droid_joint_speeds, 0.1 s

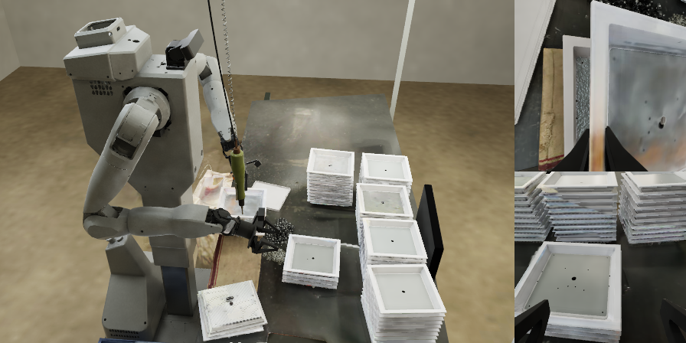R joints 30 -4 -2 125 -5 -25 0, 451 -240 209, 94 1 -34, 1 -100 -1, 89. L joints 20 74 -74 -132 108 4 -35, 291 163 128, 35 -41 -84, 3 -89 45, 12. Camera 506 -1479 1349, -8 82 -56, 100 10 0

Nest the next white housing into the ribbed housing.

[0.00, 0.00, 0.00, 0.00, 0.00, 0.00, 0.00, 0.01, -0.07, -0.02, -0.04, 0.05, -0.08, -0.08, 0.03, 1.00]
